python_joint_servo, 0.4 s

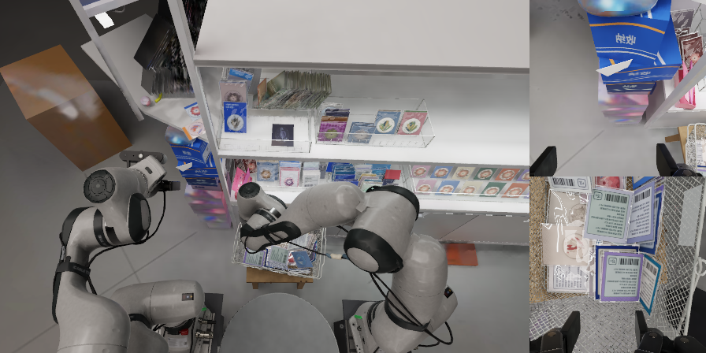R joints 35 26 21 -123 -4 143 151, 290 118 200, -14 0 -99, -99 7 14, 54. L joints 8 -63 4 -163 -2 128 11, 350 405 535, 48 1 -88, -1 -100 -1, 89. Camera -84 42 1379, 49 3 -87, 5 -100 -1
right.servo_j([0.612, 0.453, 0.363, -2.144, -0.066, 2.495, 2.630])
right.gripper.move(0.054)
left.servo_j([0.141, -1.106, 0.063, -2.852, -0.030, 2.239, 0.200])
left.gripper.move(0.089)

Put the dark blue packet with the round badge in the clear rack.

right.servo_j([0.664, 0.469, 0.321, -2.149, -0.033, 2.533, 2.647])
